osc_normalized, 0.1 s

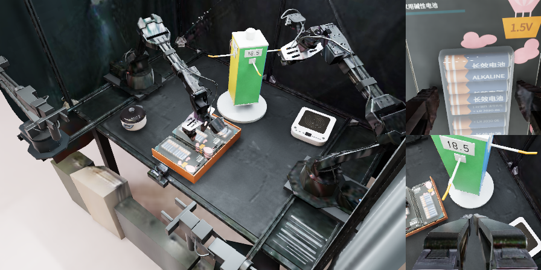R 132 -191 355, 23 55 -80, 92 -40 0, 0. L -122 -4 74, 0 1 -100, -100 -1 0, 55. Camera -758 -557 963, 53 44 -73, 64 -77 0

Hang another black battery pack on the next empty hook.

[0.000, 0.000, 0.000, 0.000, 0.000, 0.000, 1.00, 0.003, 0.000, 0.003, 0.000, 0.000, 0.000, -1.00]
